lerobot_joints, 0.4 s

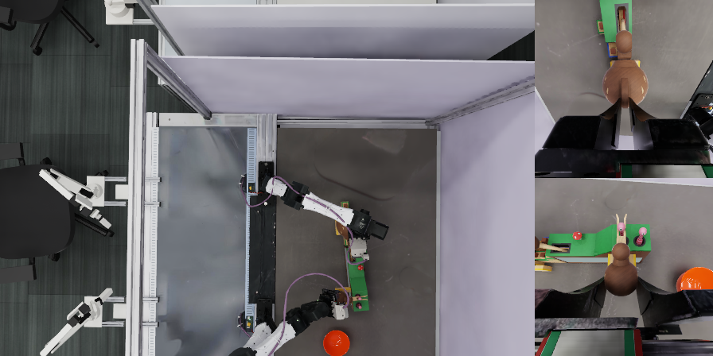R joints 33 65 34 0 22 14, 310 -173 123, 86 12 -49, 12 -99 -3, 54. L joints -22 113 116 -83 19 62, 360 135 186, 3 -37 -93, -100 -8 0, 13. Camera 56 289 2009, -3 2 -100, 100 1 -3
{"right_j1.pos": 32.6, "right_j2.pos": 65.2, "right_j3.pos": 33.7, "right_j4.pos": 0.5, "right_j5.pos": 21.9, "right_j6.pos": 14.2, "right_grip.pos": 60, "left_j1.pos": -22.4, "left_j2.pos": 112.9, "left_j3.pos": 116.4, "left_j4.pos": -82.8, "left_j5.pos": 19.1, "left_j6.pos": 62.2, "left_grip.pos": 14}

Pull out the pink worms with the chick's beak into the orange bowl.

{"right_j1.pos": 33.1, "right_j2.pos": 61.9, "right_j3.pos": 40.0, "right_j4.pos": -10.4, "right_j5.pos": 22.5, "right_j6.pos": 14.1, "right_grip.pos": 14, "left_j1.pos": -22.4, "left_j2.pos": 112.9, "left_j3.pos": 116.4, "left_j4.pos": -82.8, "left_j5.pos": 19.1, "left_j6.pos": 62.2, "left_grip.pos": 0}
